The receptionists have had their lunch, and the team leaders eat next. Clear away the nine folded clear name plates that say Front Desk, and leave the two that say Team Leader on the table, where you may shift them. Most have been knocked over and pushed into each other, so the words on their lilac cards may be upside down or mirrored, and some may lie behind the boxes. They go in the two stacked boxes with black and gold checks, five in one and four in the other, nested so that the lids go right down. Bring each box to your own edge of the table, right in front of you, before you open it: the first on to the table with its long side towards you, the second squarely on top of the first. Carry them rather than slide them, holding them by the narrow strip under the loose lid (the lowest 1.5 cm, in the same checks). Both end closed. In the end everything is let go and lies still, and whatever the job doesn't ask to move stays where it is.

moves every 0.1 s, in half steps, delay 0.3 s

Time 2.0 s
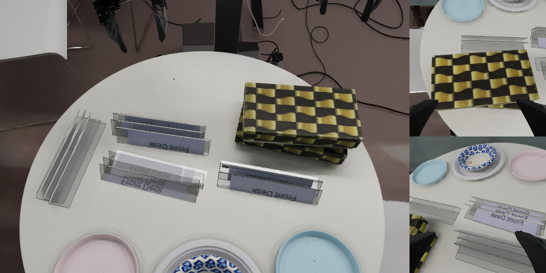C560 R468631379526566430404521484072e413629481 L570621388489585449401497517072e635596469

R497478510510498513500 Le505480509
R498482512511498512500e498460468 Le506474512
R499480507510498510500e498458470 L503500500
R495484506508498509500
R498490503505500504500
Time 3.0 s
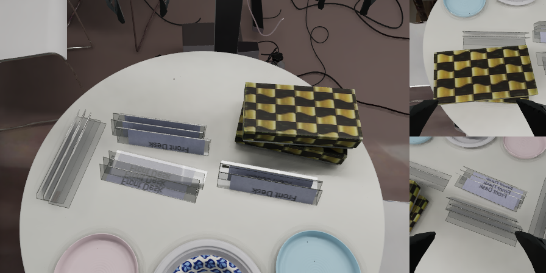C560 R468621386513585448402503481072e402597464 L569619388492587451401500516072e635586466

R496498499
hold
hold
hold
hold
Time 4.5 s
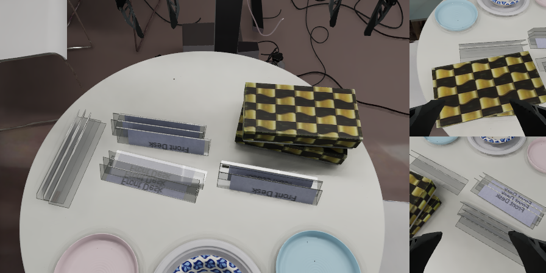C560 R477628382526580446407505463058e400593467 L575628382480579443405497530058e639584481

R540556488492476491489 L533556481489516507489
R543554488492476488492 L535556482489516507492
R546554488492476488489 L536556480491516508490
R544556486490474490493 L536556480489514507493
R544554486490474490490 L535554479489514507489
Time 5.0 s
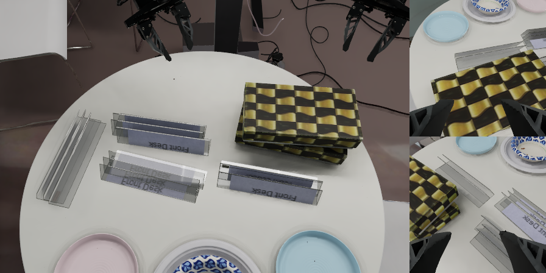C560 R488640378545571445419507442041e400597469 L583640376464570438411495546041e639583488

R541554487492476491493 L532554479491516508492
R544552486490476490489 L534554476489516507490
R542552485490476490492 L536556477489516507493
R541554487490476490489 L536556477489514507489
R542554485490476490492 L537556476489514507492
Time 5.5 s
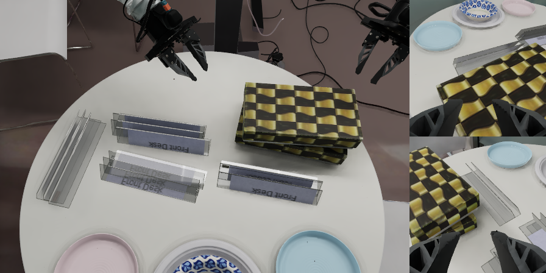C560 R499652374563560451435507424026e404604465 L590652370450560438420495560025e639586484

R538552487492478491491 L532550479489514507491
R531542486493482492494 L531544481491510505495
R524534489494486495500 L525536484495508503500
R515518494497492498500 L515522491
R514514496497494498493 L511516493496504502493
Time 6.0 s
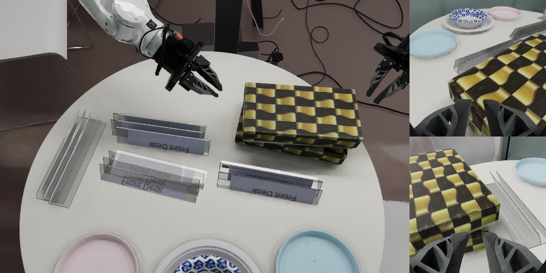C560 R509664370578549461453504412009e410613457 L598664365437549440430498571009e636595474

R517512495495492496493 L508518493495506503493e488528486
R517516498498490496500 L511520493498504503500
R514512496497492498500 L511512493496502502500
R512510494497494498500 L508512493497504500500
R514510498497494498500 L505514494499504502500
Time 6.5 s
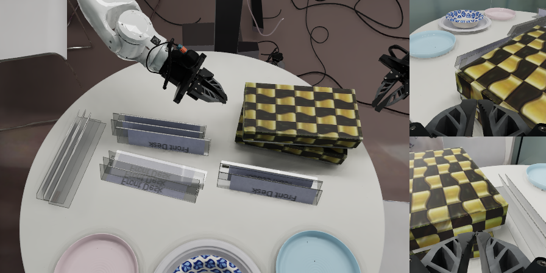C560 R513669368582545466460502408000e414617454 L601669362432545442434499575000e633601468

R514512498497494498500 L506510492496502502500
R511510499497494498500 L506506492496502502500
R507504501 L502506497
R504500501
R506498502
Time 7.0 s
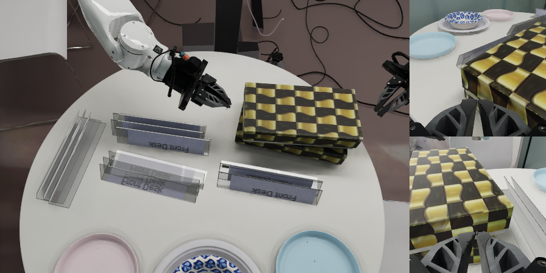C560 R516672367585543469465500406000e417619451 L603672361430543443437500577000e631605465

R506498502 L496498499
R506500502 L496498499
R503500502
hold
hold
hold
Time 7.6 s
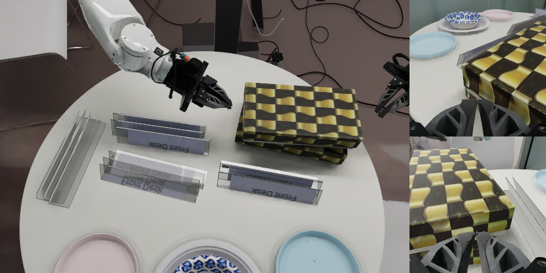C560 R516672367585542469466500406000e418620450 L604672361430543443437500577000e630606464

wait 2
R508526499 L493526499
R517552498 L484552500
R520568501 L483568505
R516566500 L488566506
R517548498 L486550504
R518534499 L485534503
R518514497 L485516503
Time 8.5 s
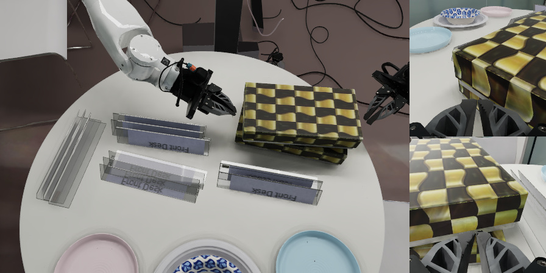C560 R520681367586542470467499406000e422623449 L600681361429542443437500578000e627610461

R518508497 L483508505
R515502497 L485502506
R515500497 L488502506
R511498499 L489502504
R512498502e508510503 L488504506
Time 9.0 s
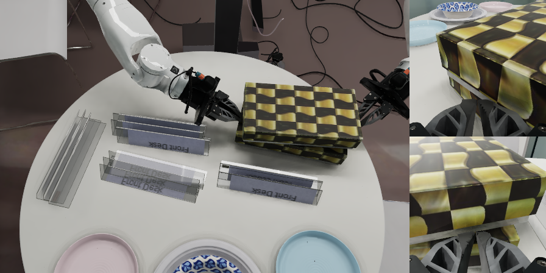C560 R524687367585542469466500406000e427626447 L595687361430542442436501577000e625613460

R510496503e505508504 L488502506
R510494503 L488502506
R510488503 L488494506
R510480503 L488486506
R510456503 L489464504
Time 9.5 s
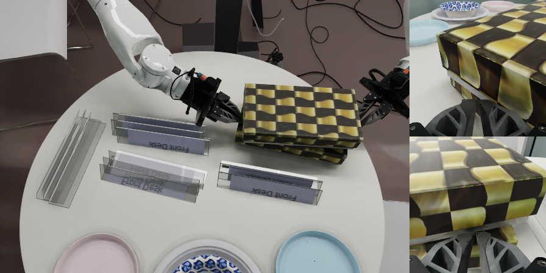C560 R525687366585543469466499406000e427627447 L595687361431542441435501576000e626612461

R510434500 L488446503
R511448499 L489460501
R510474500 L487484500
R510490503 L488498503
R510490503 L488498503
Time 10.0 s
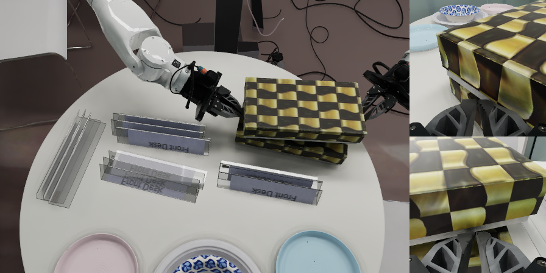C560 R525681366585544469466500406000e425625448 L596680361431543442436501576000e629608464

R510490503 L488498503
R510490503 L488498503
R510490503 L488498503
R510490503 L488498503
R510490503 L488498503
R510490503 L488498503
R510490503 L488498503
R510490503 L488498503
R510490503 L488498503
R505490507 L484498508
R501490511 L478498511
R488490521 L464500525
R478490531 L456502536
R465490538500498497500 L443502549502502501500
R460490544 L436502554
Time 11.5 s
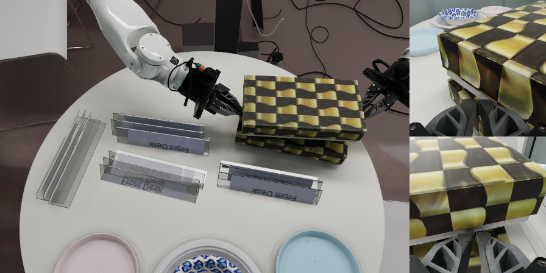C560 R523680368585543469466499406000e423624449 L594679362431542441435501576000e630607466

R455492546501496498500 L433502559
R457492548 L436500559502502504500
R457490548 L436500559
R457492548 L433500559
R457494548500496497500 L434498557500502500500
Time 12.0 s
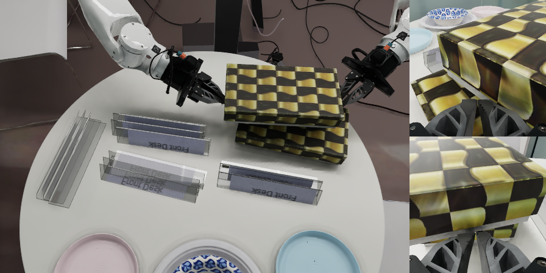C560 R512680377585544470467500406000e414619457 L582679373432542440434501575000e635602474

R457492548 L434498557
R455494546 L434498560502502501500
R457494548500496497500 L436500559
R457494548 L436498559502502504500
R457496548 L436498559
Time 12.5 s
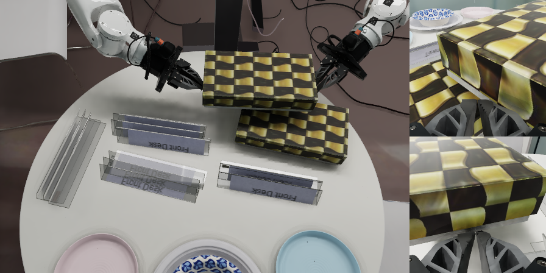C560 R498680389585543471468499405000e406612467 L569679385433542439433501574000e637598479

R457496550501496498500 L436498559502500501500
R457496550 L436498559
R457496548 L436498559
R457498550 L437498557
R462514544501496498500 L441514552500500503500
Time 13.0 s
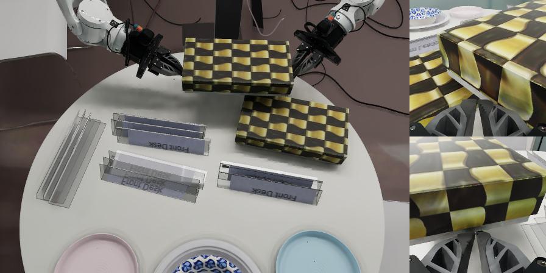C560 R485679400586543473471499404000e400604475 L555679398434543438432501573000e637597482

R467532538 L446528549e490540503
R483552522501496498500 L460548537e486550502
R498564512 L478560518500500503500
R510566503 L491566508
R510566503e522562492 L490566510
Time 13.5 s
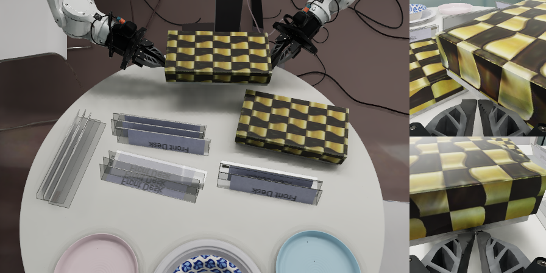C560 R473684410586544475472499404000e399599479 L544684409435543437431501572000e636602483

R510546503e517550498 L491548505
R510526500 L491532505
R510512497 L489516507
R511508499 L491510508
R504504498 L496502505
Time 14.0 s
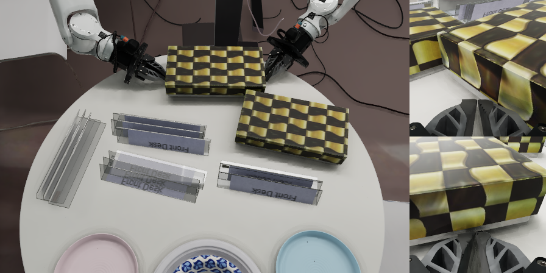C560 R472699411587544476473500404000e402610477 L543699410436543436430501571000e632612481

R500502497 L503502502500500500500
R494500495498500499500 L512500502
R487500494 L522498502
R481494495495500506500 L522492502497508490500
R478486495490498510500 L518484504495516483500
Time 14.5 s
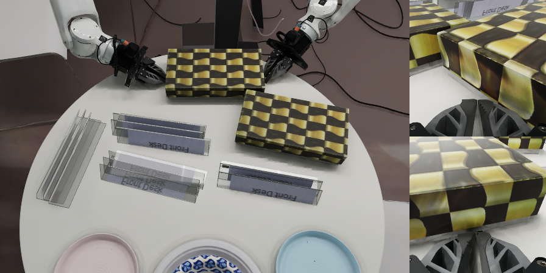C560 R472702411587543476474500403000e403612476 L543701410436542436430501571000e632613481

R484476498483496515500 L510474500492524481500
R491470498479496517500 L507472501489526478500
R496466502478494518500 L507470498489526476500
R495466503478494518500 L506470502490526477500
R495466503478494518500 L506468499489526478500
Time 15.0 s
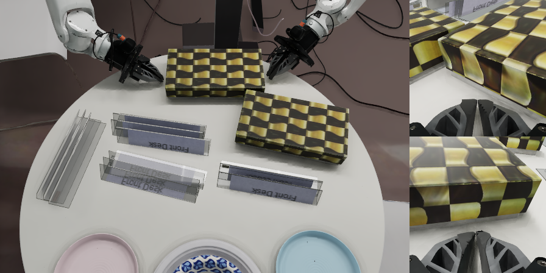C560 R468699410584548474476489403000e401607478 L547698412433547443440511579000e634607482

R493468505477494520500 L507470501490526477500
R496466505477494520500 L508468499490526477500
R496466505479494519500 L508468499490526477500
R496466505478494518500 L508470499490526477500
R495466503477496520500 L506470499489526478500
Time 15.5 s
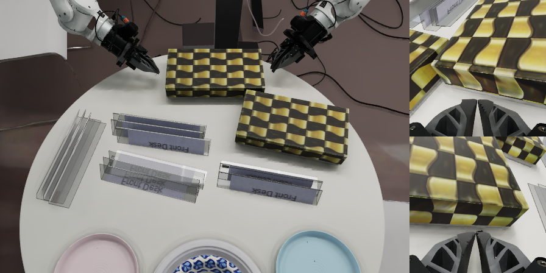C560 R466692411575557467486465407000e397595483 L548691413432557455465528589000e637599482

R495468506478496518500 L507470498487524477500
R497470508478494518500 L508470499489524476500
R498484506488496511500 L506480499494514488500
R502494504 L502490497
hold
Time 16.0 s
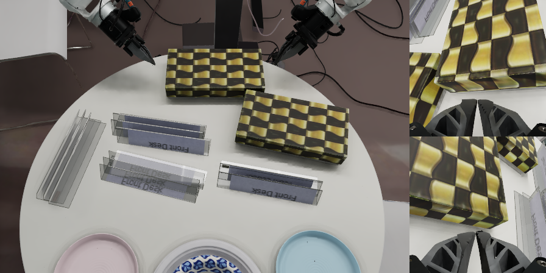C560 R464683412566562458498445416000e396584486 L550684414435568465494540591000e638594483

L504502498
L504502498
L504502498
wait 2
R510526503 L490526500498502499500
R523552506500502500500 L476552499
R529554508 L470554502503502500500
R525542507501502498500 L473542502
R522522502 L477522500
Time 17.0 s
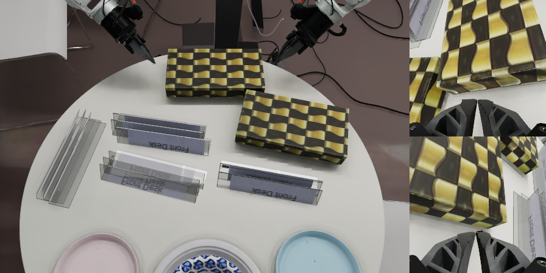C560 R465685413565563457501442418000e396583487 L549685413436569466499543590000e638595482

R522508502 L478508503
R520500501 L482502501
R523500500 L480500502
R516500500 L488500503
R512498502 L490498503
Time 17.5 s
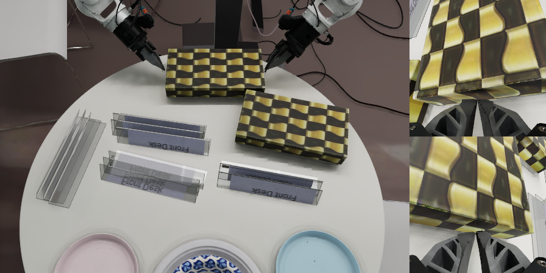C560 R471692414564563456500443418000e397590484 L543692413436570468500542591000e635602478

R512494502 L490496503
R510494500 L490496503
R510484500 L492486504
R510474500 L492476504
R511452499 L492452501
R510438497 L492436501
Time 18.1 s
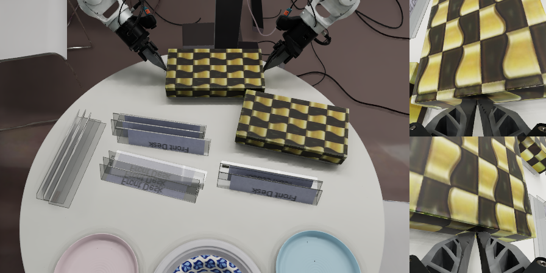C560 R472692414563564456500443418000e397590484 L542692413437570467500542591000e635602477

R510424497 L490424500
R508420499 L490420503
R510448497 L492448501
R511480499 L492478501
R512494502 L492494504
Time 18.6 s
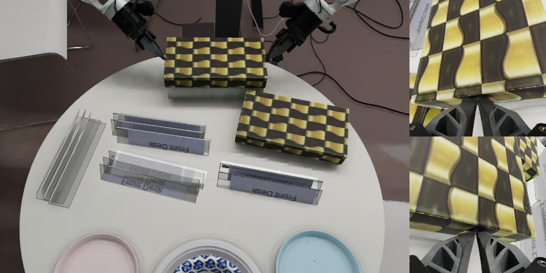C560 R472680414563564456500444417000e396582487 L542680413437570468500541591000e637597480

R510494500 L492494504
R510494500 L492494504
R510494500 L492494504
R509494502 L492494504
R509494502 L492494504
R509494502 L492494504
R510494500 L492494504
R512494502 L492496504
R510494500 L492496504
R510494500 L493496502
R515494497 L497496498
R522494492 L503496492
R535494479 L517496478
R548492469 L529494470
R558490459 L541494458
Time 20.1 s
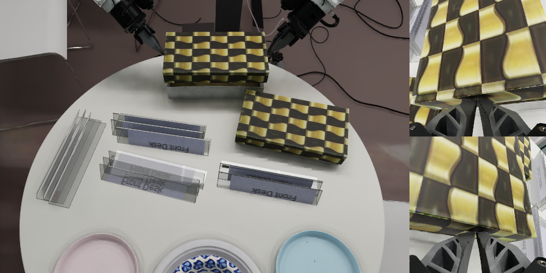C560 R472676413563564456500443418000e397579488 L542676412437570468500542591000e638594481

R563492453 L545494454
R564490451 L547494450499502502500
R563490450 L545494449
R563490450498500496500 L544496448
R563492450 L544496451
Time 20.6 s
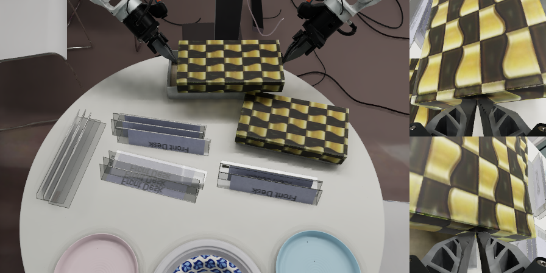C560 R483676404563564456500443417000e397590483 L553675403437571468500542591000e638594480

R561492452 L544496451
R561492452 L543494450
R560492450 L543494450
R561492452 L543496450
R561492452 L543496450
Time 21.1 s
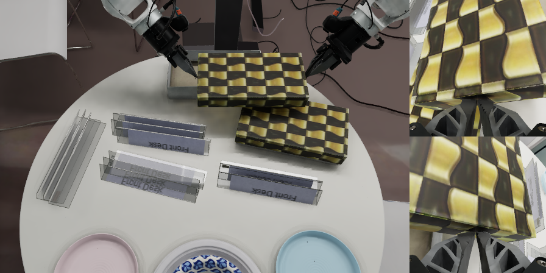C560 R496676392563564456499443418000e402606474 L566675391437571468501542591000e637595477

R561494452e545554456 L544496448
R562496455e549550457 L544494448
R562494455500502497500 L544494448e482530468
R561494452 L544494448500502503500e480532464
R562496455 L544498448
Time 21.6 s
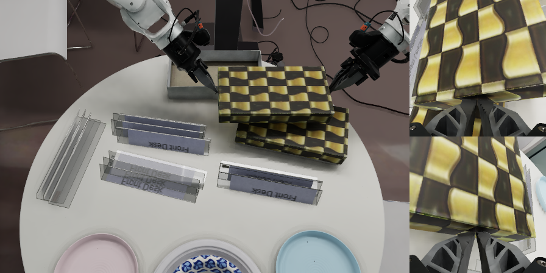C560 R510676379563563455499443418000e411619463 L580675379437571468501542591000e635599471

R551510464 L535510456
R544522474 L525520466
R527528491 L508526483
R516524500 L498524493
R510518503 L491518498
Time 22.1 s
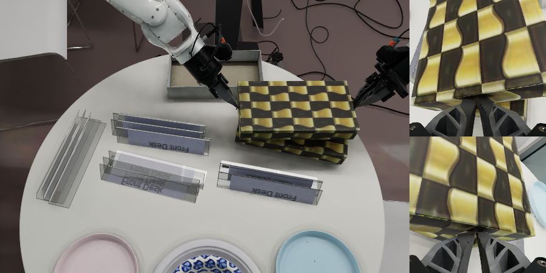C560 R521677368563563454498443418000e422626453 L592677367436570469502541591000e630605462

R511514506 L492514501
R505508507 L496506499
R498508509503498500500 L500504500500500500500
R485500506 L512498502
R472494503 L523492500
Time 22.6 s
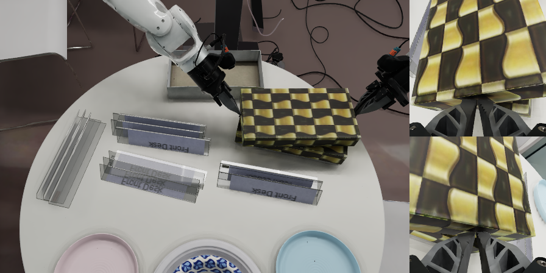C560 R523681366563563454498443418000e424628452 L593681366436570469501541591000e628607460

R456456498 L543458501
R448424497497502500500 L553426501497498500500
R468440492 L538444497
R488482496 L512482497
R494504498
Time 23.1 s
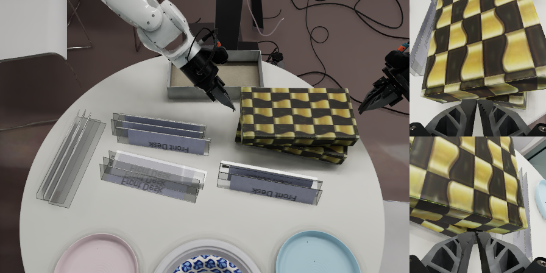C560 R518676369564563456499444417000e421626454 L598676367435570470502541591000e628606460

R494506498
R492506497
R494504498
R496504499
hold
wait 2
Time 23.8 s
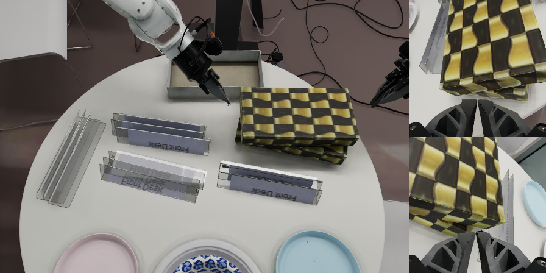C560 R515671368564562455498442418000e417623455 L601671366436570468501543590000e630603461

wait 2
R472502503503502500514
R447504506504504501507
R435500507504504501505
R441498510504504501500
R440500508504506501500
R441500510506504499500
R440500508504504501507
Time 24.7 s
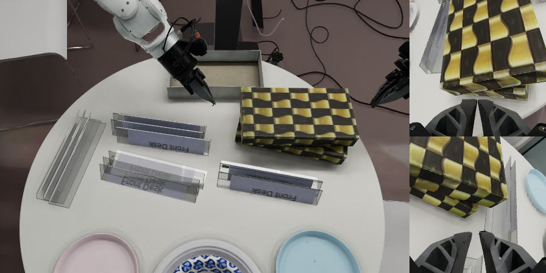C560 R504672369562565455497445416006e412619459 L601671366436570468501543590000e630603461

R437500506504506501507
R437500509503506500507
R437502509504504501500
R435502507504504501505
R437500506504506501500
